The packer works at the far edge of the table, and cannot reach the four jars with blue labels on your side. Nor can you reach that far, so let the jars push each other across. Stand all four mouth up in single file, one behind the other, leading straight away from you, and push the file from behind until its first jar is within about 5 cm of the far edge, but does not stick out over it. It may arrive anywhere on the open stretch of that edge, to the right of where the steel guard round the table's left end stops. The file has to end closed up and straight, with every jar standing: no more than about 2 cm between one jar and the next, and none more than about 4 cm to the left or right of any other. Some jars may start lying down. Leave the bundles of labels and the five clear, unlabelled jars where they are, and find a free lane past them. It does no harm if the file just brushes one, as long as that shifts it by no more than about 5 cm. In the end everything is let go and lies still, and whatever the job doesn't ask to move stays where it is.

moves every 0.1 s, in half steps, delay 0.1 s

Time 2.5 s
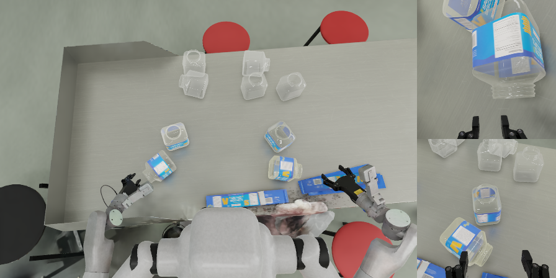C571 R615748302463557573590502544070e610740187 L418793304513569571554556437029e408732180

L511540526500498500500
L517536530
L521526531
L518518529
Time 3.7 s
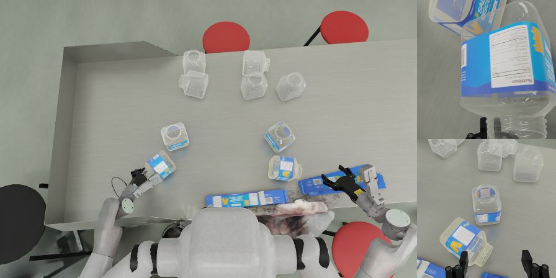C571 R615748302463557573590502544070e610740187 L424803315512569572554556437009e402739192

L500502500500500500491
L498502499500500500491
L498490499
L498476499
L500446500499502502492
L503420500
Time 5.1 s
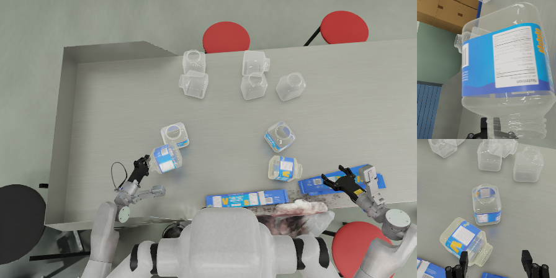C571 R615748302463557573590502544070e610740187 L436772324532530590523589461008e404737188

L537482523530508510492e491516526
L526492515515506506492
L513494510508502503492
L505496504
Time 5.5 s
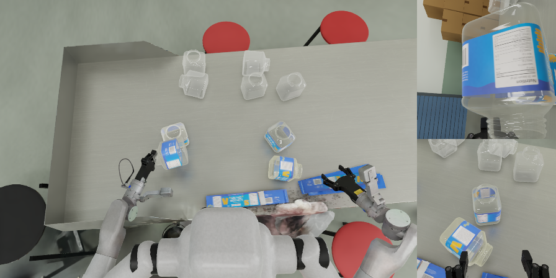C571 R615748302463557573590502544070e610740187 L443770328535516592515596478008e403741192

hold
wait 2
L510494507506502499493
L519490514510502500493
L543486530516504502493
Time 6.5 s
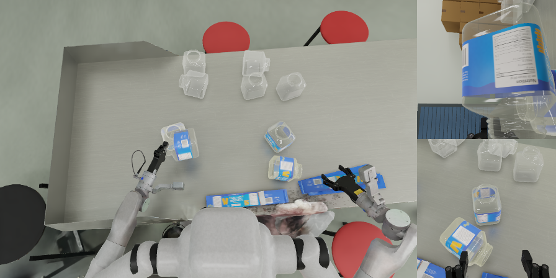C571 R615748302463557573590502544070e610740187 L457767339539504592504600494008e404751205

L593480573511512538493
L588482569505512544493
L585482567502512547493
L580484563503514550493
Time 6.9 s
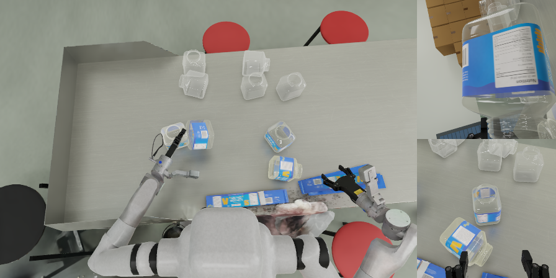C571 R615748302463557573590502544070e610740187 L475766353545514588473596499008e406759226

L579486562500518550493
L576490562499518552493
L576490562502518554493
L579494562503520555493
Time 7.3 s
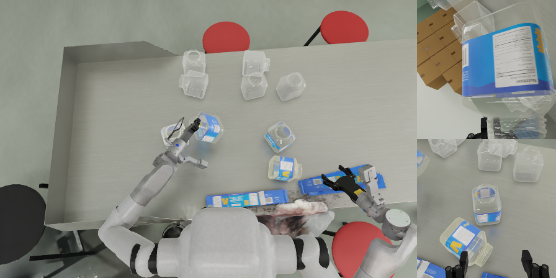C571 R615748302463557573590502544070e610740187 L490767365545534582438578502008e411761250

L579496565503522555493
L581502569506524552493
L581504572509524552493
L580514570511524551493
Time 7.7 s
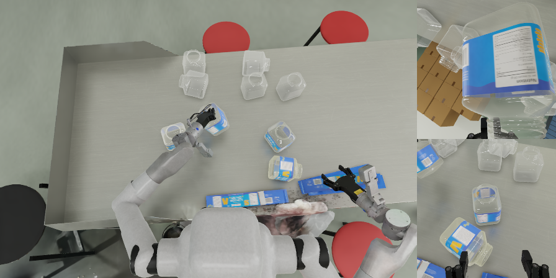C571 R615748302463557573590502544070e610740187 L505770378541550576413547516008e424755273

L581516572514526551493
L576526572517526548493
L572528574519528544493
L556536568515522534493
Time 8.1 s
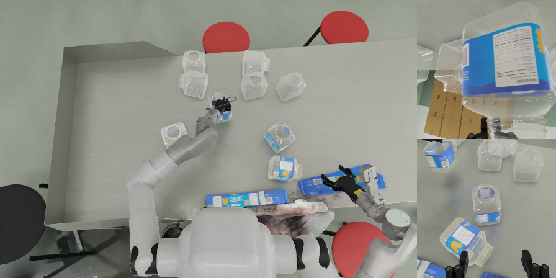C571 R615748302463557573590502544070e610740187 L521775393537555575408511537008e439745289

L543536565510514523493
L522536554502500507493
L506532542495490496493
L500526530496492495493
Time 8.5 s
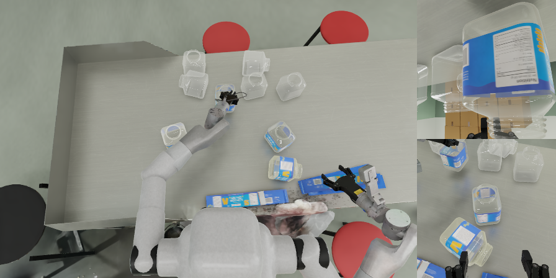C571 R615748302463557573590502544070e610740187 L528783405535556575410498543008e453738295

L499518524
L500512517
L500510510
L501504506
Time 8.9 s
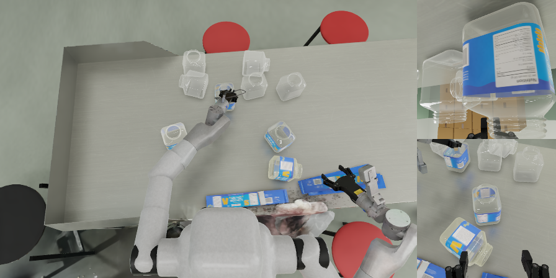C571 R615748302463557573590502544070e610740187 L528787409534556576409500541008e460737296

L502502504
L503500502500500500521
L504500501500502500521
L503500500500502500516e498490503
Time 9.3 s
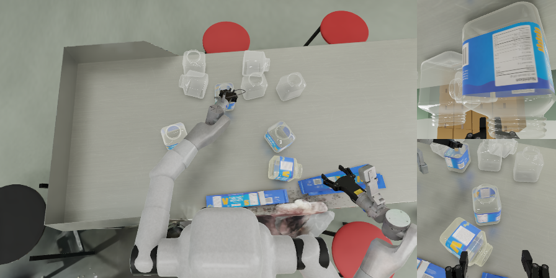C571 R615748302463557573590502544070e610740187 L528787410534556575409500541017e461736296

hold
L498496503
L499498502
hold
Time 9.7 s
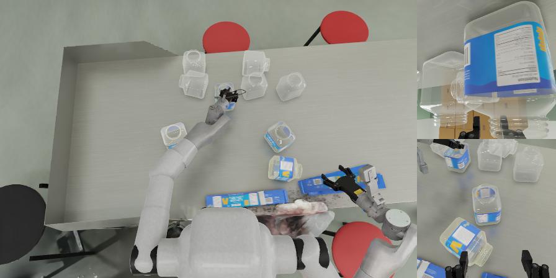C571 R615748302463557573590502544070e610740187 L528787410535556575409500542027e461735296

hold
hold
R508500509500502500460 L498492496
R517500520500504500460 L498482493
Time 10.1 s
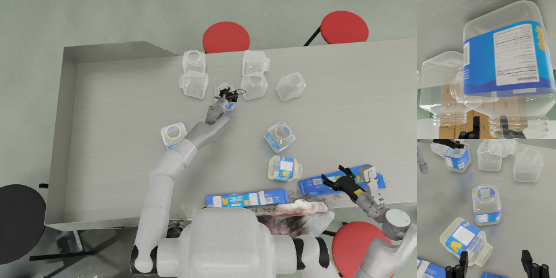C571 R615748302463557573590502544064e610739187 L528787410535556575409500542027e460735296

R533500545500508500470e537482523 L494464488
R546500565501510498488e551482539 L491448486
R534512574498512499500 L467442480497494488500
R519516584500512500500 L443446472490486477500
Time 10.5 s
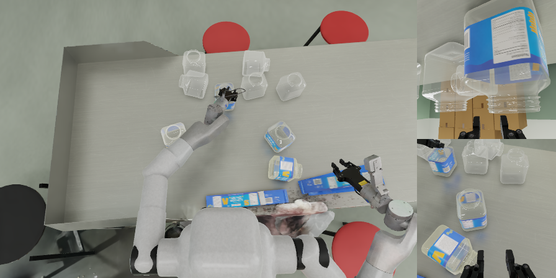C571 R623748312469557576593501537028e617738193 L526779407535556575409502541027e453736296

R482526584503512500500 L409460461482478464500
R452536579503512500500 L394462455478474453500
R413544572504508501500 L378468453476470449500
R396550567504508501500 L375470450474468448500
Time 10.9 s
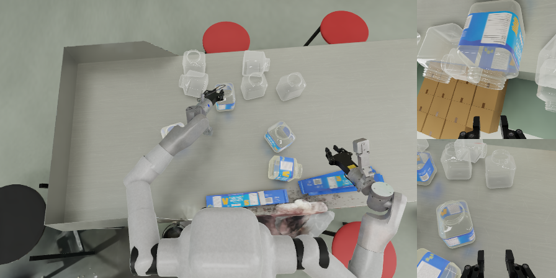C571 R619756328478557579596500527028e619745204 L508770399538556574408533523027e434742289

R381552558503506502500e470556543 L375474450474468445500
R377552553503506502500e466554545 L376474451473466442500
R382550543502506501500 L379478448471464443500
R389544541502504504500 L383480446471462443500
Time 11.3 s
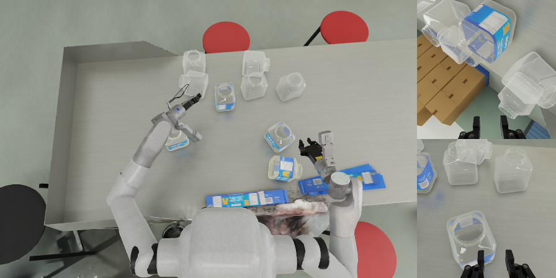C571 R600767339484557581598499520028e614755211 L487764390544554572425566496027e419749277

R406532534502502504500 L387482444471460438500
R425528526502502501500 L391486442468460436500
R451520518e488512519 L400494440465458433500
R469512511500502503500e502502511 L409496438465456431500
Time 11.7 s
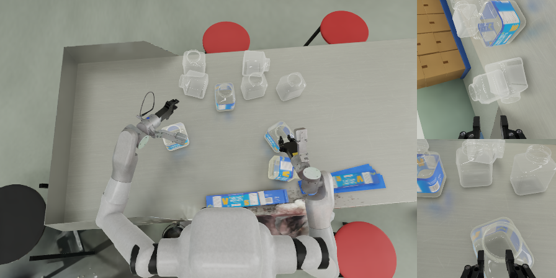C571 R581776346486556582599499517028e604764219 L462758377548548573477587458027e409755258

R491506506 L425506436464456428500
R496502502 L435510436463454427500e523548420
L455516433461456425500e542556424
L467516435464456422500
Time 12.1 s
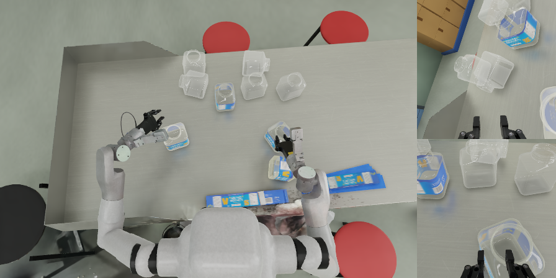C571 R578777347487556582599500516028e605765220 L447758364548543577539568438027e410762242

Re519490502 L477520440466458429500
Re522488501 L484520445468460433500
L491516456475468446500
L494514465480474457500
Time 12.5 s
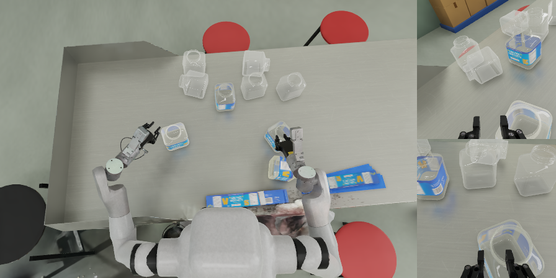C571 R578777347487556582599500516028e607763220 L443762353545538581581521445027e422772231

L498508476486482472500
L499504484492490484500
Re519488502 L500502493498496493500
Re517488500
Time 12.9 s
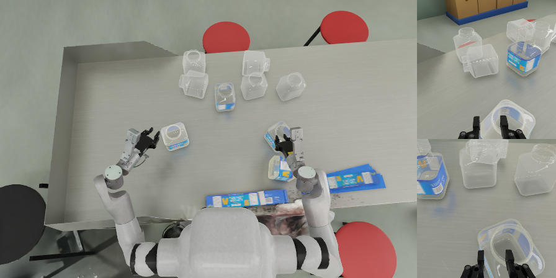C571 R578777347487556582599500516028e607763220 L443763348543538582588501453027e429775227

hold
hold
hold
hold
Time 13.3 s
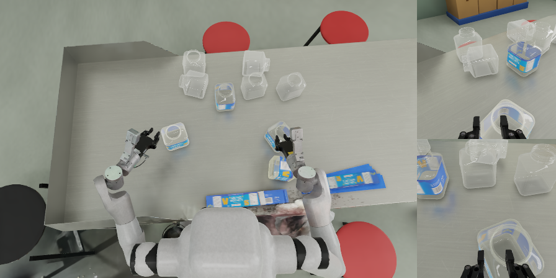C571 R578777347487556582599500516028e609762220 L443763348543538582589501454027e430775227

hold
hold
hold
hold
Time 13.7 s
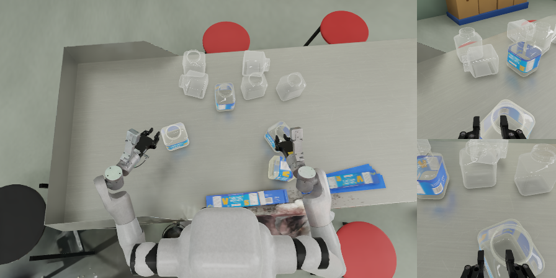C571 R578777347487556582599500516028e609762221 L442763348543538582589501454027e430775227

R498500509
R497502518
R495512534
R495524544e508500539
R496530542e510498533
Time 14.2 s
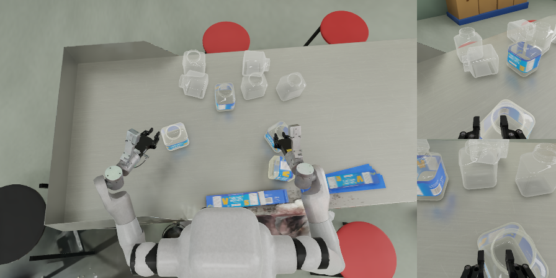C571 R577780351487556582599500516028e609763224 L442763348543538582589501454027e430775227

R497534533
R497532523
R498526516
R497516510
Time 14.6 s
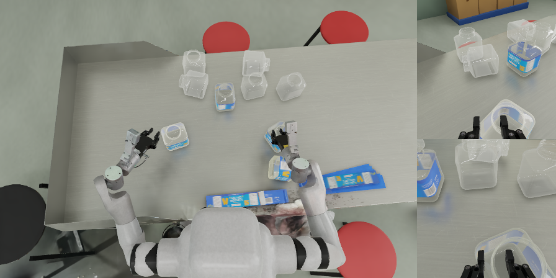C571 R577787357487556582599500516028e610763229 L442763348543538582589501454027e430775227

R497510508
R496502505502498501472
R499498502502498501472
R502498501500500500484
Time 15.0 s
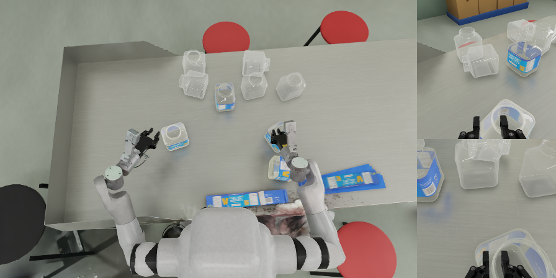C571 R577789358486556582599500516016e610763230 L442763348543538582589501454027e430775227

R502500501500500500492
R502500501500500500492
R502500501500500500492
R502488501
R502478501
R497460500
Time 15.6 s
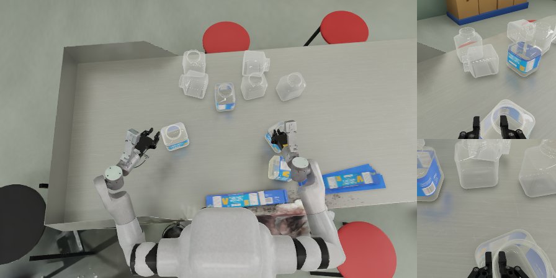C571 R577788358486556581599500516009e610763230 L442763348543538582589501454027e430775227

R493448502503496500492
R478450506503480500492
R467458507503464500492
R468470509501460498492
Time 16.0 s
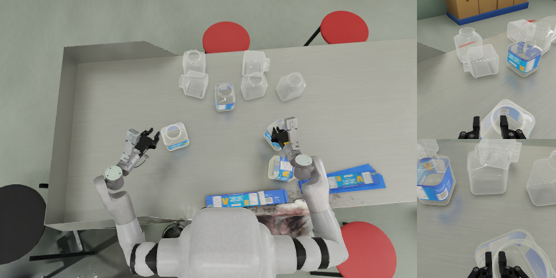C571 R573780358477556580596501527009e613760233 L442763348543538582589501454027e430775227

R471484508501462498492
R480490507502474497492
R491494506501484496492
R492494504501492498492
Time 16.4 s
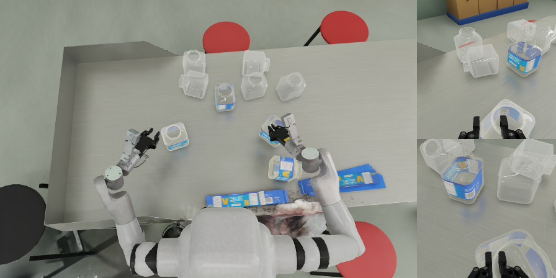C571 R567777359460556572588501548009e622752238 L442763348543537582589501454027e430775227

R499496504
hold
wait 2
R486498502500494500492
R473496502500488500492
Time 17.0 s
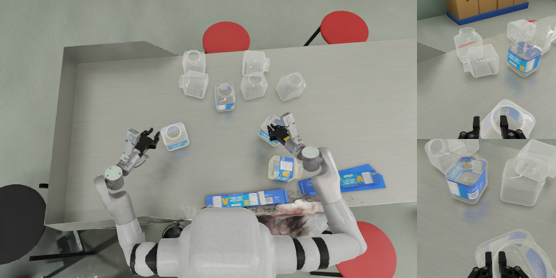C571 R566777359458556571586500551009e623751240 L442763348543537582589501454027e430775227

R441494508502474501492
R415496513502464501492
R396494519501454498492
R382488523503448500492
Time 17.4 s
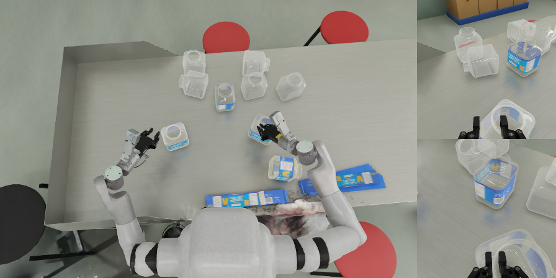C571 R552778360444557560573501568009e622749249 L442763348543537582589501454027e430775227

R377486527504448501492
R374486527503448502492
R386494534502452501492
R400500540503456500492
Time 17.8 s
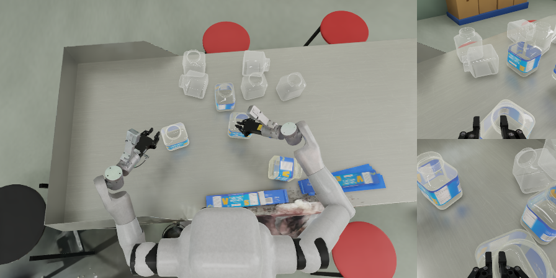C571 R528779363425556535542501591009e614747269 L442763348543537582589501454027e430775227

R437514547503476500492e424494573
R465524553e438502546
R483528542
R490522530
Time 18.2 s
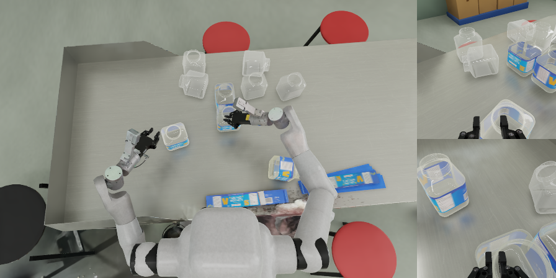C571 R517784372421556524529499596009e601746283 L442763348543537582589501454027e430775227

R496514519
R494512511
R496508505
R496504502
